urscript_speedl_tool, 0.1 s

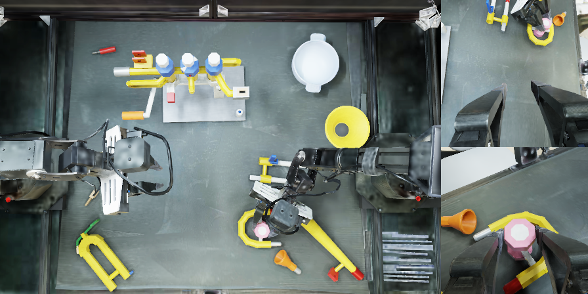R 119 803 -140, -40 47 -79, -88 2 47, 36. L -113 632 -8, 68 72 -13, 9 -26 -96, 28. Camera 857, 2 100 8, 100 -2 0

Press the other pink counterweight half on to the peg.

speedl(in_tool([-0.008, 0.009, -0.002, 0.00, 0.04, 0.00]), a=5) # right
rq_move(255) # right
speedl(in_tool([0.000, 0.000, 0.000, 0.00, 0.00, 0.00]), a=5) # left
rq_move(138) # left
